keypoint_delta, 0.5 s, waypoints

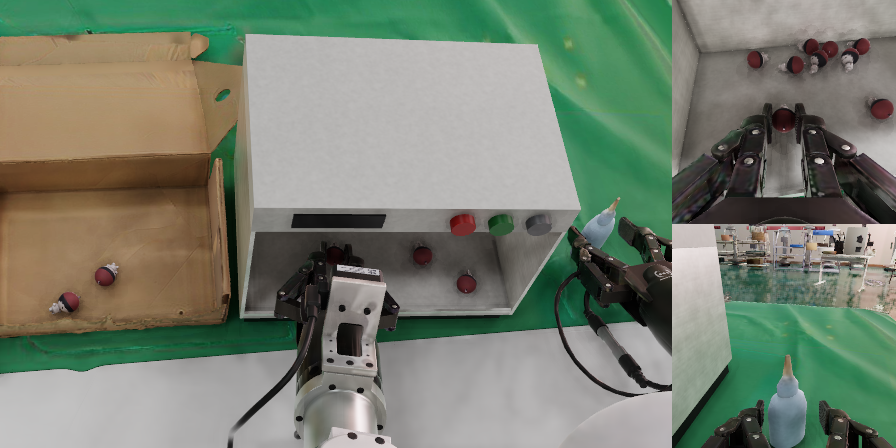R 420 844 561, -23 45 86, 96 -1 26, 57. L 118 824 493, 5 48 88, 100 0 -6, 19. Camera 886, 12 83 54, 99 -14 0

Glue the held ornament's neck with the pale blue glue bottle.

R498500500547500513451501487 L499487491488500500509500499
